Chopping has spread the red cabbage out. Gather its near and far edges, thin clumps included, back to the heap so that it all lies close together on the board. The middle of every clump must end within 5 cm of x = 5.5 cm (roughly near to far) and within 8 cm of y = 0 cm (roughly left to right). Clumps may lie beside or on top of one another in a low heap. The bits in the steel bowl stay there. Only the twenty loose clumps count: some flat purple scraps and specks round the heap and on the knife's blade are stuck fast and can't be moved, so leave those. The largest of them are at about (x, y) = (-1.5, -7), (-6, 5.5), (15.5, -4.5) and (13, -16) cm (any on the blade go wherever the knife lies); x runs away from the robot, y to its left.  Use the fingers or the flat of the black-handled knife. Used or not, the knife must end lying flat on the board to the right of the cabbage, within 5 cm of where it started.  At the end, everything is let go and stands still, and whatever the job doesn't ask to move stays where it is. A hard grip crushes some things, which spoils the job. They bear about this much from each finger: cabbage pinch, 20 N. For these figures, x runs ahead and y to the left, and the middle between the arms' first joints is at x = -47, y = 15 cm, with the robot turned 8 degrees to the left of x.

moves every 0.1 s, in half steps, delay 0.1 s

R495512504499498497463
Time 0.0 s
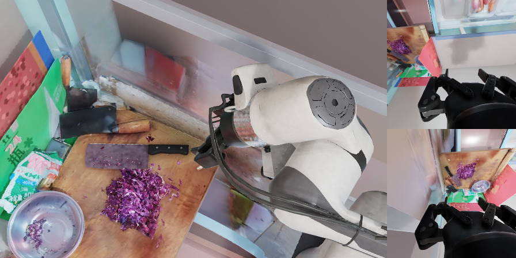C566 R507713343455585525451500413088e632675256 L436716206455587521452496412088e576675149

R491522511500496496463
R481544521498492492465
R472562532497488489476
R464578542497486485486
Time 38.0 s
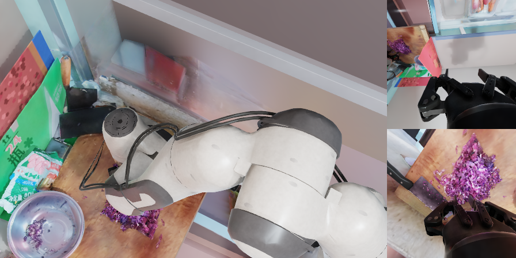C566 R466806352500600501406500467040e535661301 L436716206455587521452496412088e576675149

R511470481498512499500
R517468466500524500500
R529478441500536500476
R542488423500544500476
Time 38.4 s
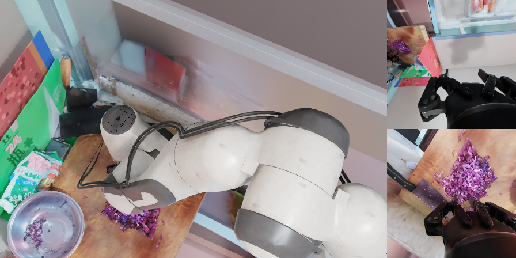C566 R466802350500600500403500474039e537659300 L436716206455587521452496412088e576675149

R551496411500548500479
R553498411502550501489
R550500416503548502500
R544504426504544505500
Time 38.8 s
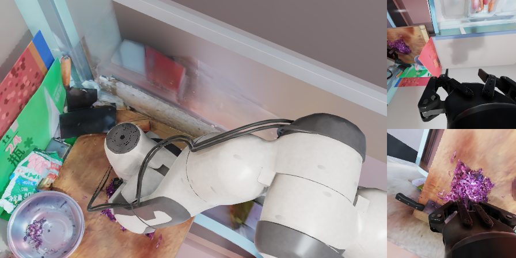C566 R471802338503600499400503498016e542656296 L436716206455587521452496412088e576675149

R533504447503534506500
R526516467503520506500
R519524483503512506500
R513530489502506504500
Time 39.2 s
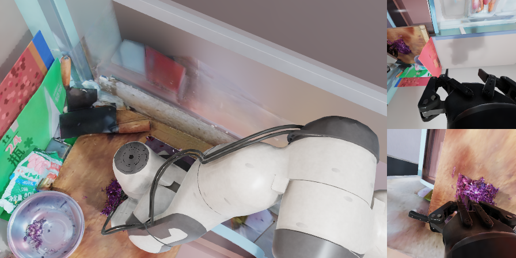C566 R475803330502600499401502514016e546654294 L436716206455587521452496412088e576675149

R508528491502504504500
R501530494
R498532496502502504500
R497534498
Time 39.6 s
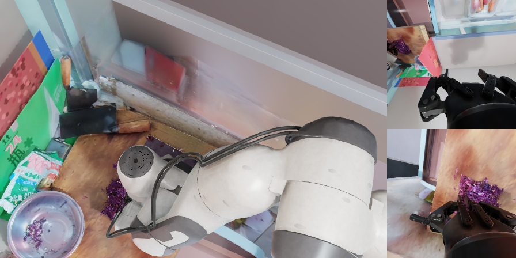C566 R477805329502600499401503516016e545654293 L436716206455587521452496412088e576675149

R498530499
R498526503
R497522505
R497520505501498505500
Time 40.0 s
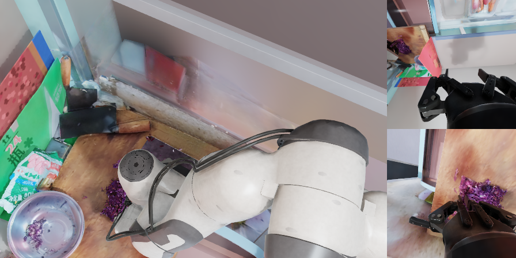C566 R477808328503600499401503517016e543655293 L436716206455587521452496412088e576675149

R497520505501498505500
R497520505501498505500
R497520505502498504500
R497518505502496504500
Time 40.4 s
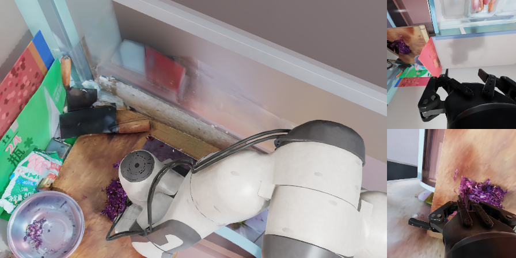C566 R477809328502600499402502518016e542655293 L436716206455587521452496412088e576675149

R497516505502496504500
R496514507501496505500
R496514507501496505500
R496512507501496505500
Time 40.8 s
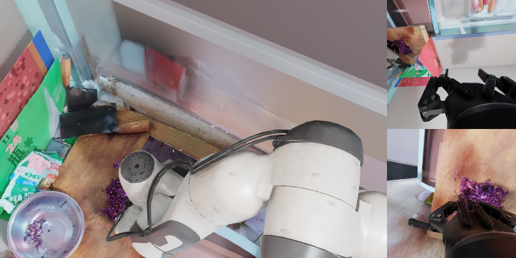C566 R477809328502600499402502517016e541656293 L436716206455587521452496412088e576675149

R499512506
R501510503
R502504501
hold
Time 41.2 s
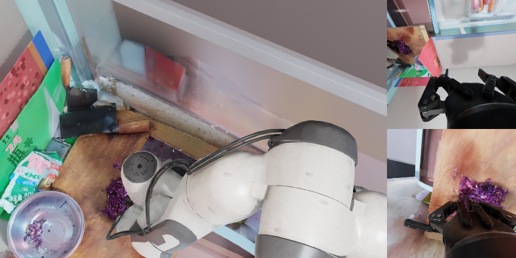C566 R476811329500600500401500516016e540656293 L436716206455587521452496412088e576675149

hold
R501496498
R501496498
R501496498
R501496498
R501496498
R501496498
R501496498
R501496498
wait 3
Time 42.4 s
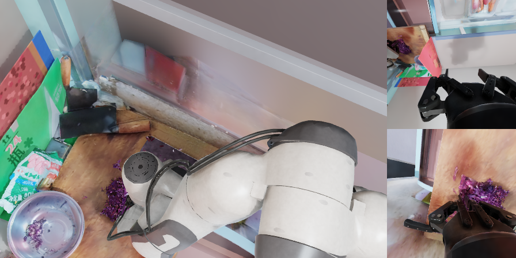C566 R477811329500600500401500516016e540657293 L436716206455587521452496412088e576675149

hold
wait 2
R500502500
R500504500
R500504500501502498526
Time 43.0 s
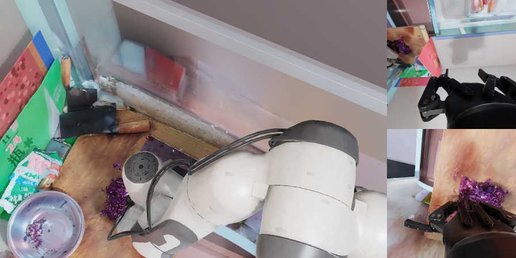C566 R477811329500600500401500516016e540656293 L436716206455587521452496412088e576675149

R500504500501502498526
R500504500501500498523
R500506500501500498514
R500506500501500498505
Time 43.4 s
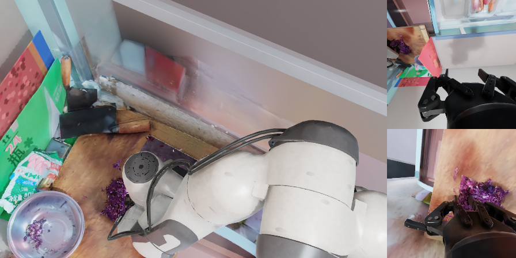C566 R477811329500600500401500516041e540656293 L436716206455587521452496412088e576675149

R500506500
R500506500501500498492
R500506500501500498492
R499508502501500498495
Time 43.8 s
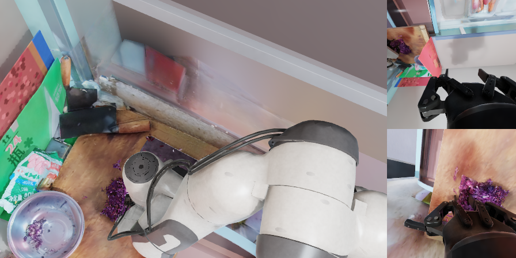C566 R477811329500600500401500516038e540656293 L436716206455587521452496412088e576675149

R499508502
R497508501
R495506501
R493506500
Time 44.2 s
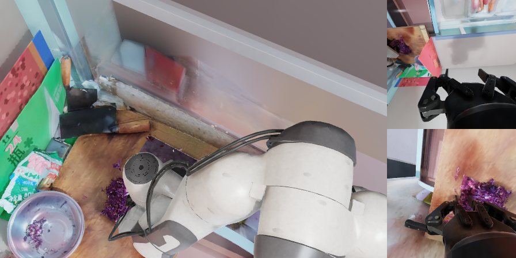C566 R478812329501600500401501516036e540657293 L436716206455587521452496412088e576675149

R493504500
R493506500
R492508502
R492506502
R492506502
R492506502
R492506502
R492506502
R493506500
R493506500
R493506500
R494502503
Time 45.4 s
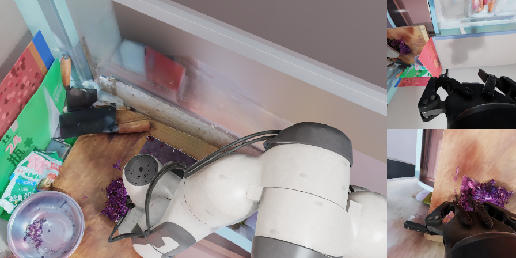C566 R477813328501600500401501516036e539657293 L436716206455587521452496412088e576675149

R498500503
R500500504
R502498504
R502498504
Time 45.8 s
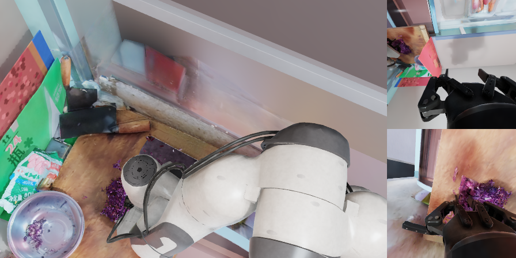C566 R476813329501600500401501516036e538658293 L436716206455587521452496412088e576675149

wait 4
R503496499
R503494499
R503494499500500500492
R503494499500500500492
R503496499500500500494
R505496499
R505496499
